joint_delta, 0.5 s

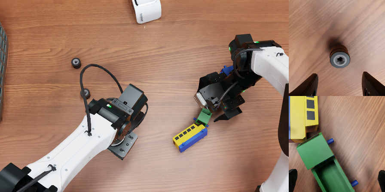R joints 3 115 72 -61 -27 -118, 295 -152 41, -21 44 -87, 88 47 2, 89. L joints -34 86 49 -54 -1 -1, 188 114 69, -1 1 -100, -58 -81 -1, 45. Camera 24 60 916, 33 -3 -94, -4 -100 2

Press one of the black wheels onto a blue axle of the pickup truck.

R511535489517505492503 L500500500500500500499
